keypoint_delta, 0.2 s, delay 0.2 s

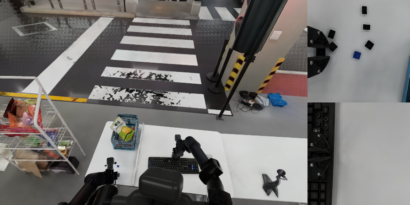R 210 1292 572, -4 100 5, 100 4 0, 8. L -286 1310 434, 1 93 36, 99 -6 11, 15. Camera 1332, 1 72 69, 100 -2 0

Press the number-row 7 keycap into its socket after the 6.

R500475480421474509449498519 L492474499547475518579483527
